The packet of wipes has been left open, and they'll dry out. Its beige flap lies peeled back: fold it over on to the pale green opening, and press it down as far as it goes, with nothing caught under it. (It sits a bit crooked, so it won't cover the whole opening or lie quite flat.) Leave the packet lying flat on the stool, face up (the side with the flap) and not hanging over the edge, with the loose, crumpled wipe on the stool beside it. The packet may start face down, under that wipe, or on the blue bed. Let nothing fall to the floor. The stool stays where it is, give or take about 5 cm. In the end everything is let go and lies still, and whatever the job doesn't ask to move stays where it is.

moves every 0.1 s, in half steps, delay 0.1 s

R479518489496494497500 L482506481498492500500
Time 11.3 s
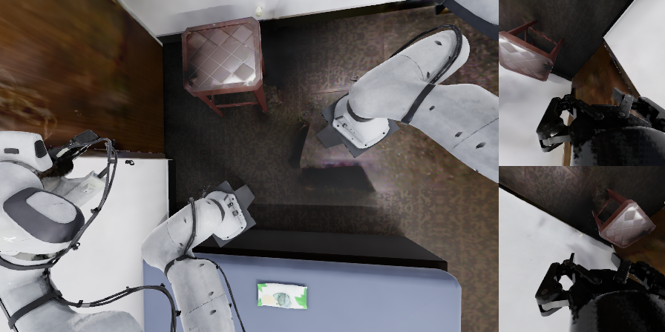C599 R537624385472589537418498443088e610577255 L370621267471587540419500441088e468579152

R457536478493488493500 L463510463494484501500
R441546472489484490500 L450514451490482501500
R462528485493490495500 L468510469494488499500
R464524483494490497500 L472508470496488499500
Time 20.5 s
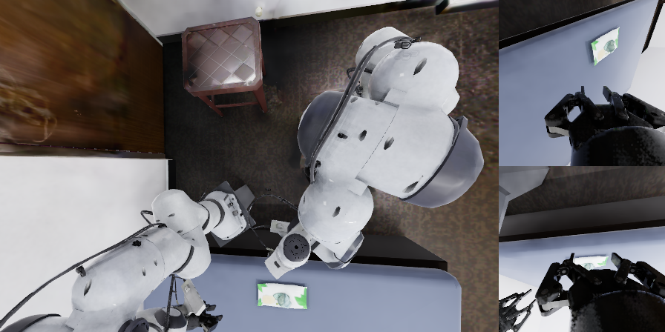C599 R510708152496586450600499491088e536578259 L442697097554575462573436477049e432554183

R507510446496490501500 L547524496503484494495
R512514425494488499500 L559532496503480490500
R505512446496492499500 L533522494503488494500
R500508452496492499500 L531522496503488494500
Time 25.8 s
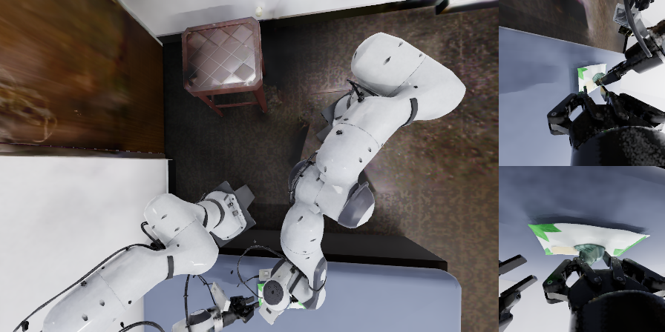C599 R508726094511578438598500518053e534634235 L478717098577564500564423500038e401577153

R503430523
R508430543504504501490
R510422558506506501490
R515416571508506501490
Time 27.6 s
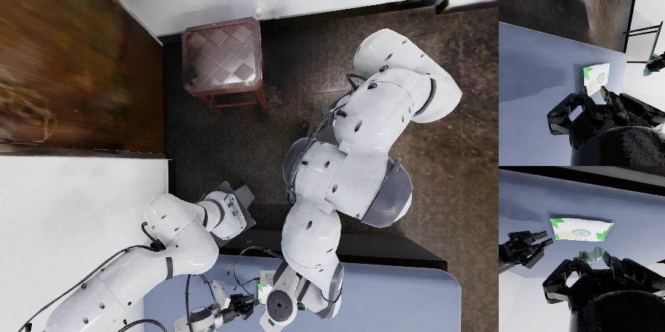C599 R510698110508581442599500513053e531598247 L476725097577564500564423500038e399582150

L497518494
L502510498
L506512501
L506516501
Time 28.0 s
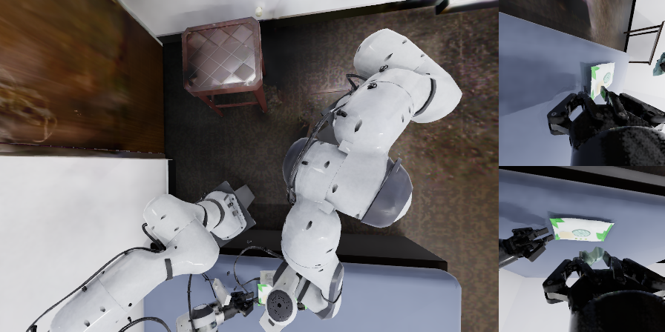C599 R510698110508581442599500513053e531598247 L476727097577564501564423500038e398586147

L506516499
L506512497
L506512499
L504514501
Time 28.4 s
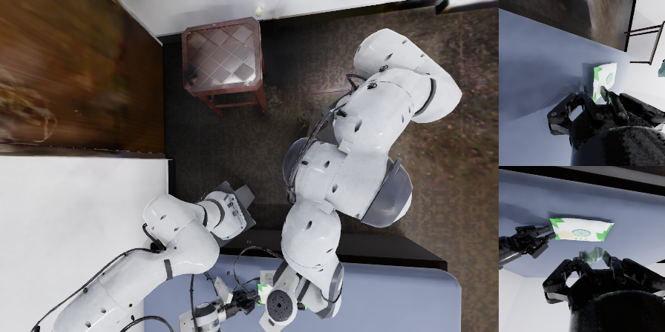C599 R510698110508581442599500513053e531598247 L478730097577564501564423500038e397589145

L502514500
L500514498
L500500500
L500500500
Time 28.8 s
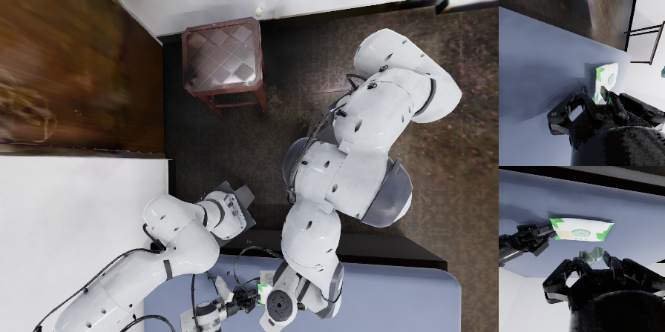C599 R510698110508581442599500513053e531598247 L478731097577564500564423500038e397590144

L500490502
L500490502
L500492502e501492504
hold
hold
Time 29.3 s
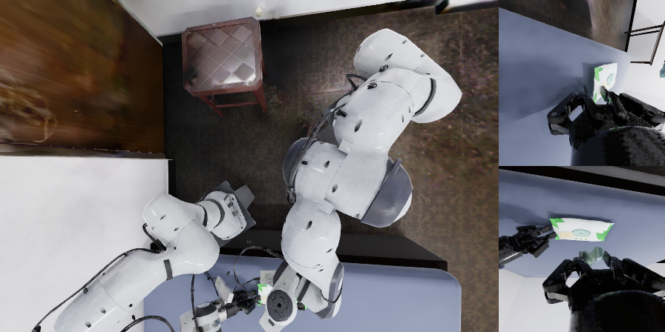C599 R510698110508581442599500513053e531597247 L478730097577564500564423500038e397589145

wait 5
L508496499
L516492500
L520494499
L520500501
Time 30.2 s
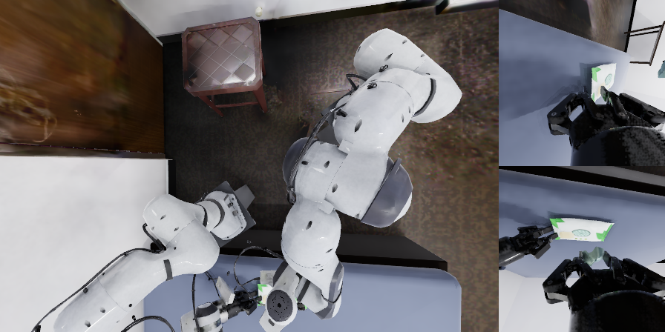C599 R510698110508581442599500513053e531597247 L480729097577564501564423500038e397589145

L520502501
L518502498
L514502498
L512502498
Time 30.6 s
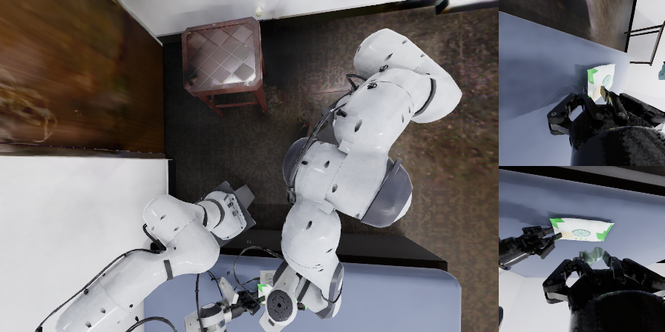C599 R510698110508581442599500513053e531597247 L484729097577564501564423500038e398590144

L514502498
L516500498
L512500498
L506500499
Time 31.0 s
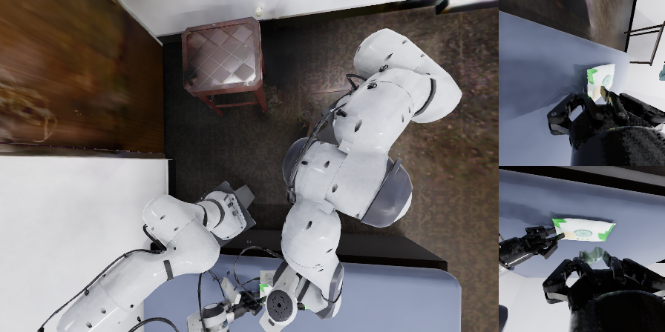C599 R510698110508581442599500513053e531597247 L486729097577564501564423500038e398591143

L502502498500502500462
L502500498500502498462
L502500498500502498466
L500498498500500498476
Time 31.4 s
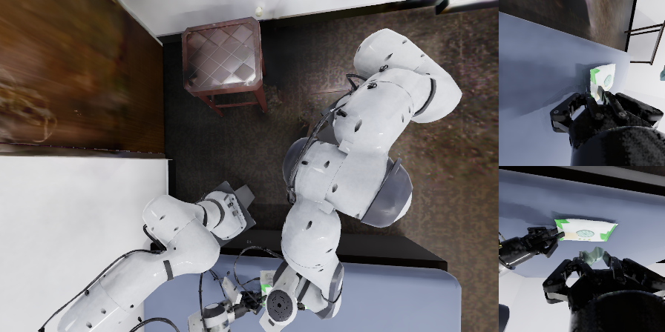C599 R510698110508581442599500513053e531597247 L487729097577564500564423500021e399591143

L500500498500500500479
L500502500500500500480
L500502500500500502480
hold
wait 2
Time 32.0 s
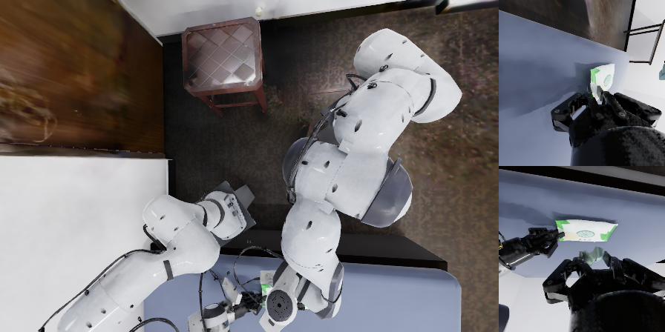C599 R510698110508581442599500513053e531597247 L487729097577564500564423500020e399591143

hold
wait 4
R500494528502502500490 L496470501
R500490559504504501490 L494440501500502500490
R501484579504506501490 L496416499
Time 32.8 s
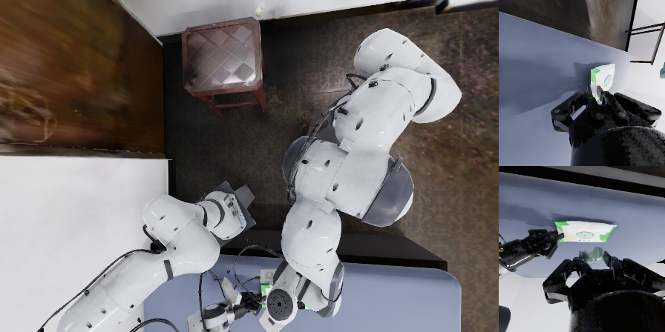C599 R510698113507581442599500512053e531595248 L486727097576565500565424500018e399589144

R503488553 L502438502501502496484
R504492549502504500490 L490450499501506496491
R498492556 L476446495500510498500
R496486576504504501490 L465428489500510498500
